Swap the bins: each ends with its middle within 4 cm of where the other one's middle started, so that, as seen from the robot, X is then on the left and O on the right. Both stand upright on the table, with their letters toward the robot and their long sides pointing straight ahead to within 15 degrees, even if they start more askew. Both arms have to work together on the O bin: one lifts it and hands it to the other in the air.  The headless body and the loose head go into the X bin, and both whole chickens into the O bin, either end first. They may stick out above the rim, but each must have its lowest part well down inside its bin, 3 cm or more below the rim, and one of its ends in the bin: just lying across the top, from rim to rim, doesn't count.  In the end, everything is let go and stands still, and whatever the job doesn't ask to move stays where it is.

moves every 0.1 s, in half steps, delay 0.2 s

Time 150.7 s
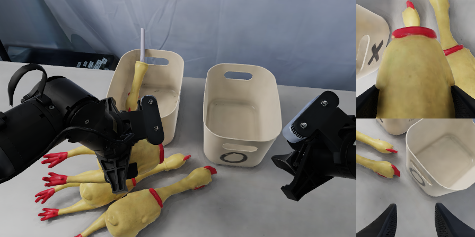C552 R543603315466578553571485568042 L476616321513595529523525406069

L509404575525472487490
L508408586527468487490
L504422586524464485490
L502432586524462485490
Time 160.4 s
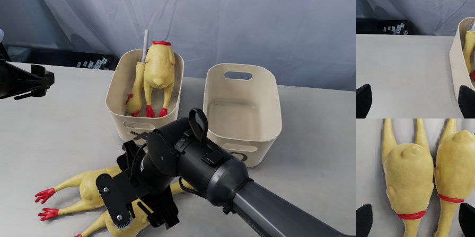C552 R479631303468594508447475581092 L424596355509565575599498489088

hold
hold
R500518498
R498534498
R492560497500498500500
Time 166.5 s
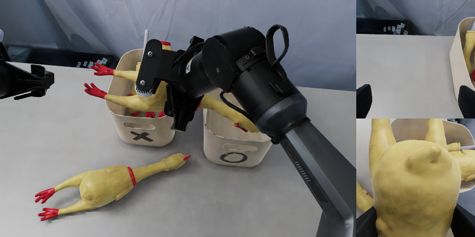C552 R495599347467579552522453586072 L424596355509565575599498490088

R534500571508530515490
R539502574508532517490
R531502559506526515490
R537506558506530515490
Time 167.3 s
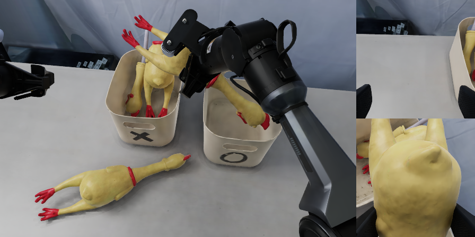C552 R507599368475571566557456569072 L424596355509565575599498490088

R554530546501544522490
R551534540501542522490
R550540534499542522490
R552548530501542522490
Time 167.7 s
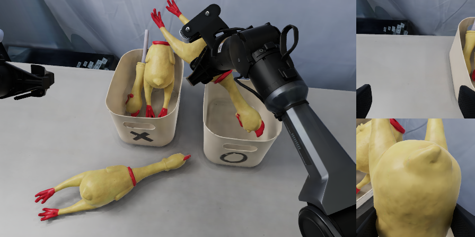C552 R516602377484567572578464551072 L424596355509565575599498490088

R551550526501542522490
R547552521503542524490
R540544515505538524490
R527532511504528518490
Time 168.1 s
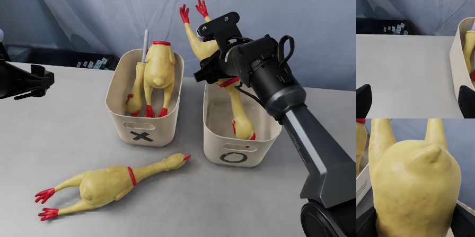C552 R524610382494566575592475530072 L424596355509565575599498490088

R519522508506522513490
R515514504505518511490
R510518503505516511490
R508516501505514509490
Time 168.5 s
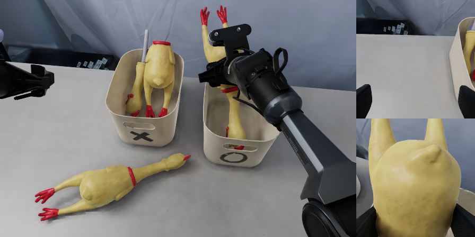C552 R529616383501565576598484512072 L424596355509565575599498490088

R506512501505512507490
R502508502505510507490
R498510500505510507490
R496514498503510508490
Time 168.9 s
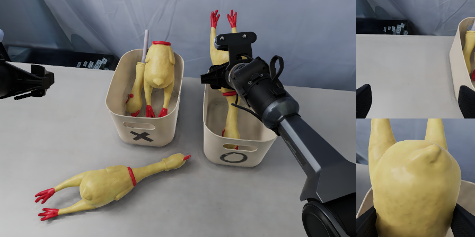C552 R532620384505564577599489503072 L424596355509565575599498490088

R494510497502506504490
R494508497
R492506497
R492504497
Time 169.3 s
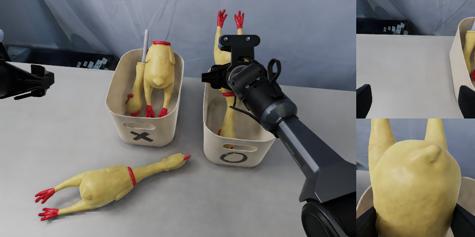C552 R533621384507563577600494496072 L424596355509565575599498490088

R492504497
R492504497
R494502499
R496500498
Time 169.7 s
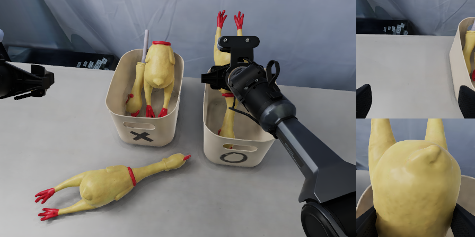C552 R533621384507563577600493496072 L424596355509565575599498490088

hold
hold
hold
hold
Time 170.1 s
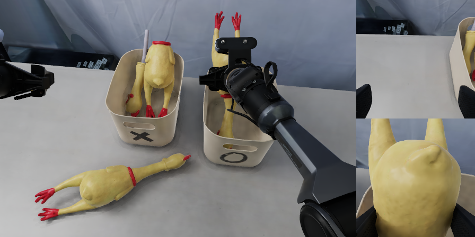C552 R532622384507563578600493497072 L424596355509565575599498490088

hold
R500498500500500500520
R500498500500500500520
R500498500500500500515
hold
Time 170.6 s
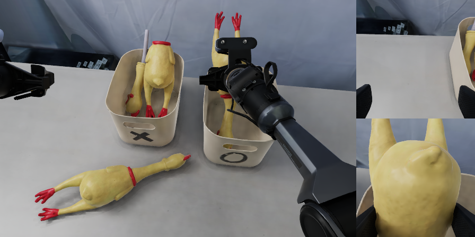C552 R532622384507563578600493497082 L424596355509565575599498490088

R502506500
R502506500
R502506500
R499498494496496496500
R499492488495492495500
R493476473490482487500
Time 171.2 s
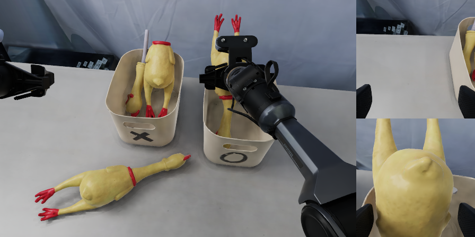C552 R532620384507562578600493497090 L424596355509565575599498490088

R489460459486474484500
R480460448481466478500
R471466443479462476500
R457476445479460478500
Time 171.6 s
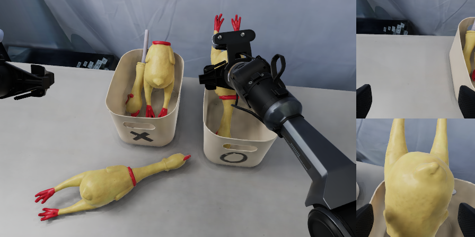C552 R530616380503565576599486509090 L424596355509565575599498490088

R445480446482458480500
R433488447484454482500
R425494446484454482500
R421502447486454484500
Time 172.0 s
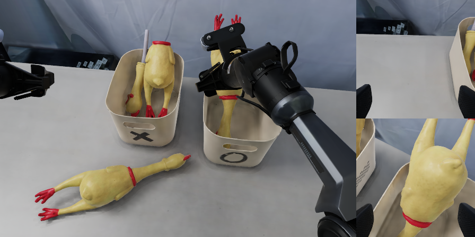C552 R524611372495572569592476531090 L424596355509565575599498490088

R419506445486454484500
R443508460491468489500
R443508460491468491505
R435514457491464489505
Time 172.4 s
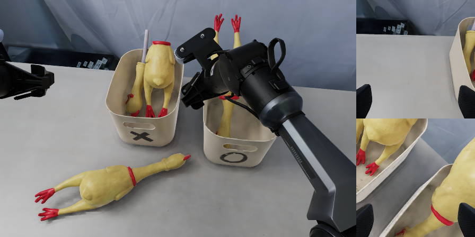C552 R512611364486578561578470555090 L424596355509565575599498490088

R450512466493470491500
R443516458491468491500
R434524451491466489500
R445522458491470491500
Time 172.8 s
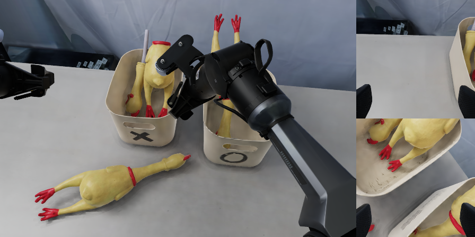C552 R503611358481580556566468568095 L424596355509565575599498490088

R444524454491468491500
R437526447491464491500
R446524454493470491500
R446528448493468491500
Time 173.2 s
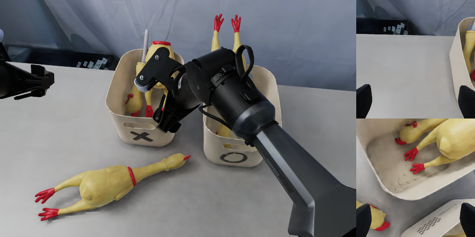C552 R494613351476583550551467579095 L424596355509565575599498490088

R441532440491464491500
R449532445491468491500
R449534440491466491500
R448538434491464489500
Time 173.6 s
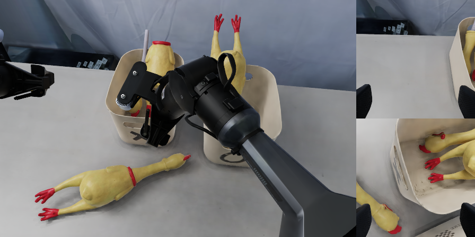C552 R486615344471585545534465587095 L424596355509565575599498490088

R457534443491468491500
R457534439493466491500
R452536433493462491500
R461534442493470491500
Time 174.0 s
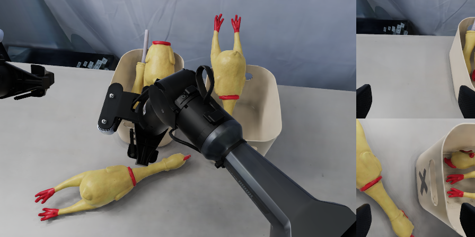C552 R477619335468587538516465593095 L424596355509565575599498490088

R461532444493468493500
R463534444493468493500
R466538446493468493500
R479534460493478495500
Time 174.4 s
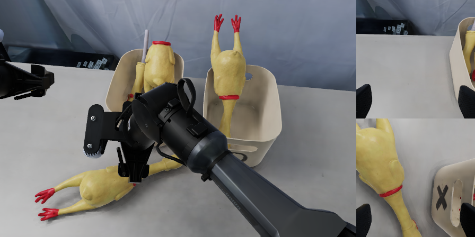C552 R471622327465588531497466594095 L424596355509565575599498490088

R482534468493480495500
R485536472493480495500
R483534472495480495500
R485534474493482495500
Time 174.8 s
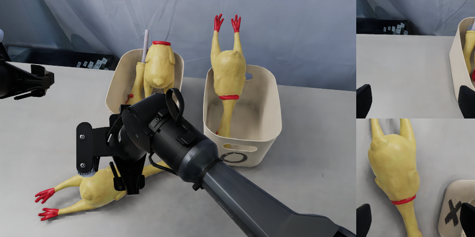C552 R467625322464589526484466593095 L424596355509565575599498490088

R487532475494484497500
R489530477494486497500
R490530479494486497500
R488532483494484497500
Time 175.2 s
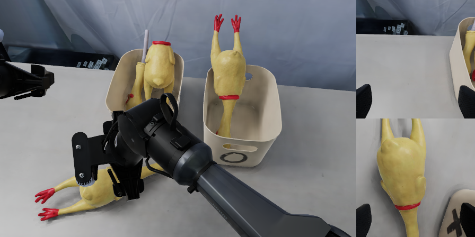C552 R466627319463590523475466591095 L424596355509565575599498490088

R490532485493484495500
R492526487494488497500
R494516487494492499500
R495510489494496501500
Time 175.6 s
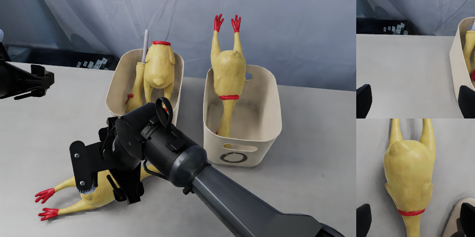C552 R465630318463591520467467589095 L424596355509565575599498490088

R495508491
R497508490
R497508490
R497508492
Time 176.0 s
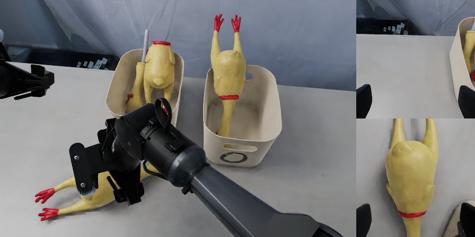C552 R464631317463591519466468588095 L424596355509565575599498490088

R499506494
R500504496
hold
hold
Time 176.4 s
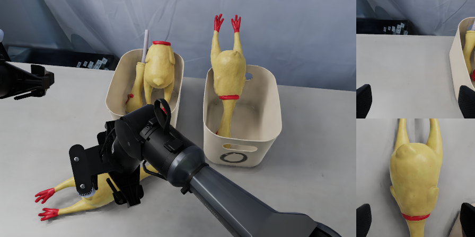C552 R464632316463591517465470589095 L424596355509565575599498490088

R494516503
R489530507498500496500
R480554514496500496500
R472570519494500497500
R480558514
R479556510
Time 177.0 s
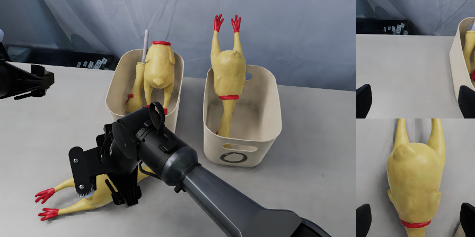C552 R462638318464592515465472589095 L424596355509565575599498490088

R475554509
R475546509
R477538511
R483522510
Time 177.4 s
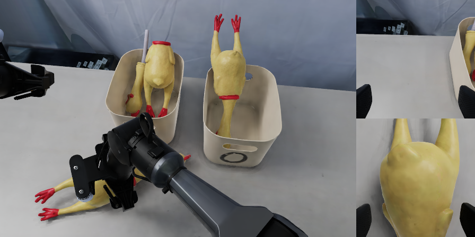C552 R459649319466593512463475590095 L424596355509565575599498490088

R487508510
R491500509502502502460
R493496507502502502460
R496496504502502502460
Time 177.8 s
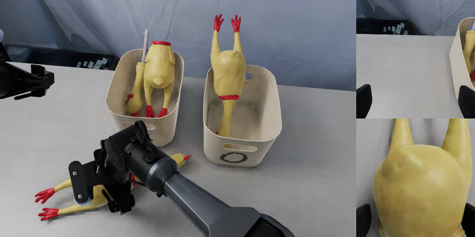C552 R457653319466593512463475589088 L424596355509565575599498490088

R500498502502502500460
R500498502502502500460
R500498502502502500460
R502474502
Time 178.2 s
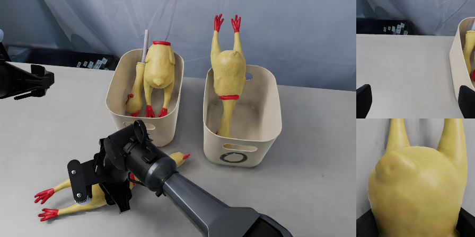C552 R456653320466593512463474589070 L424596355509565575599498490088

R504450500
R518420486502502502490
R531396474505500505490
R540386467507500507490
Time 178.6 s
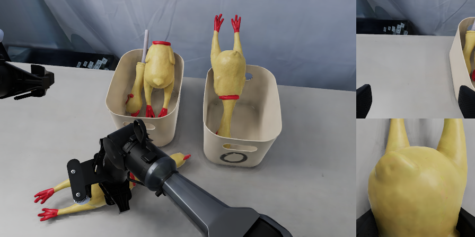C552 R457651319466593512464476590070 L424596355509565575599498490088

R546390466509500509490
R539416475509500507490
R530434484507500507490
R518460496505500505490
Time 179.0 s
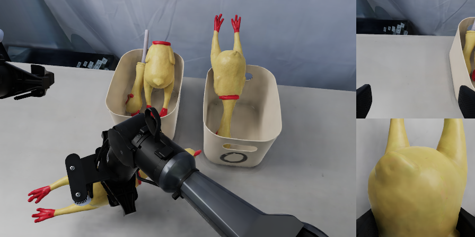C552 R463635313465592514465473590070 L424596355509565575599498490088

R510478503
R505486505
R503488506
R501486506
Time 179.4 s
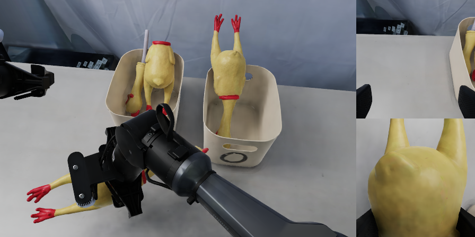C552 R466630311464592515465471589070 L424596355509565575599498490088

R501486506
R501488506
R500492504
R500496502
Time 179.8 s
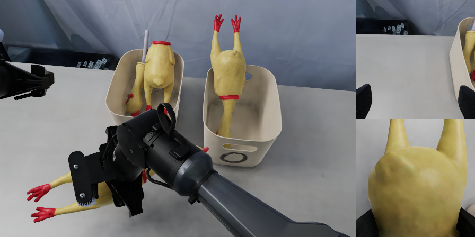C552 R466629311463591516465471589070 L424596355509565575599498490088

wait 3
R502492502500504500490
R505484505500510502490
R514466515502522504490
R523448526503536506490
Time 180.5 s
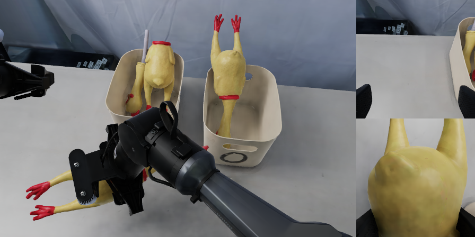C552 R466628312462591516466470589070 L424596355509565575599498490088

R535438540505544507490
R542434553507548509490
R550430565509550511490
R554430570512550513490
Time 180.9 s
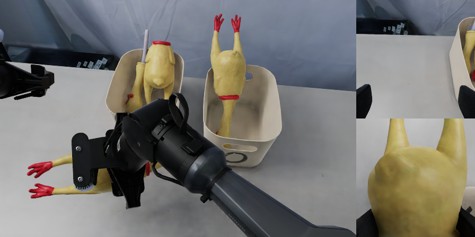C552 R469621315462589524483468593070 L424596355509565575599498490088

R559430578514548515490
R562430583514548516490
R560434582516542516490
R557440578516538514490
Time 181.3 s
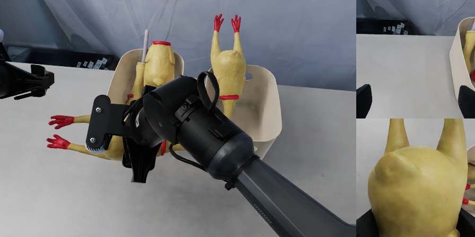C552 R477611326465586538510463592070 L424596355509565575599498490088

R550448567516532512490
R548452565516532514490
R550452567516532514490
R548452567516530514490
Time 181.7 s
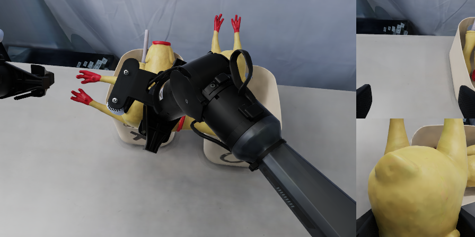C552 R486603338467580550532459586070 L424596355509565575599498490088

R550452569518530514490
R550456571518530516490
R546466565516528514490
R548468569516530516490
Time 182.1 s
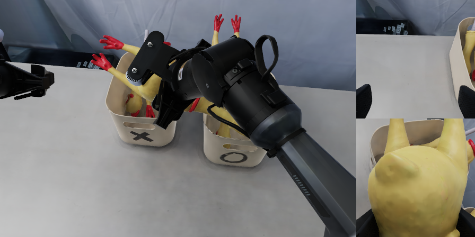C552 R494596348470574561548457576070 L424596355509565575599498490088

R553470572516532516490
R546476563516528514490
R550478563516528516490
R556478564516532518490
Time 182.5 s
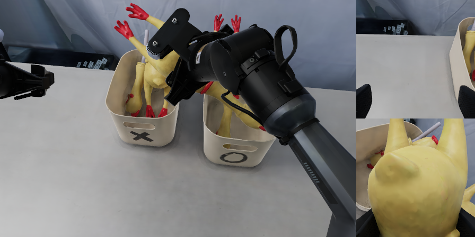C552 R502591358475567570563457564070 L424596355509565575599498490088

R547482555514526515490
R555486554514530516490
R561488555516532520490
R547490543514526516490
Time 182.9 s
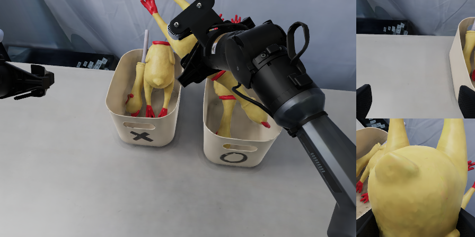C552 R510589366481560578576459551070 L424596355509565575599498490088

R555502540510528517490
R563508539508532519490
R575518538509536525490
R585526534509540527490
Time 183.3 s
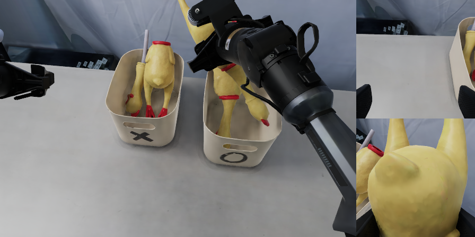C552 R519587373488553584587465535070 L424596355509565575599498490088

R583538525509538527490
R578536517509538529490
R553518510510526521490
R547522505508522519490
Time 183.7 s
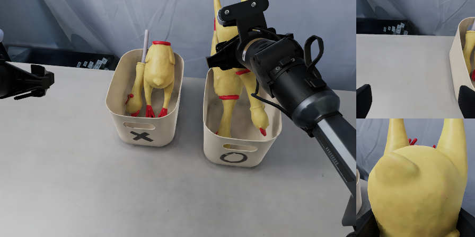C552 R533594378500551586597478513070 L424596355509565575599498490088

R548532500508522519490
R536524500506518515490
R538536500504518516490
R536542500504514516490
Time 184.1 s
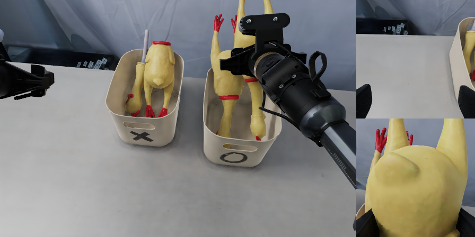C552 R541600378507549587599490498070 L424596355509565575599498490088

R528536499504512514490
R522534501503510512490
R516530502503508508490
R512530503503506506490
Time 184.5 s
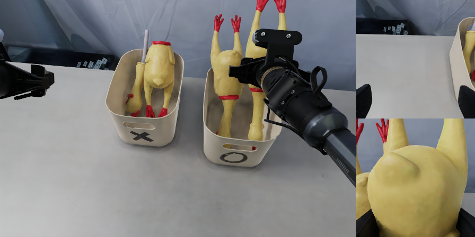C552 R547607377510549586599499488070 L424596355509565575599498490088

R512532503501504506490
R512530503500504504490
R508524503
R506524503
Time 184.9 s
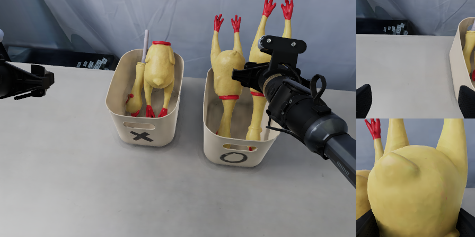C552 R550611377511548587599505485070 L424596355509565575599498490088

R504524504498502500490
R506526503
R506528503
R506526503498502500490
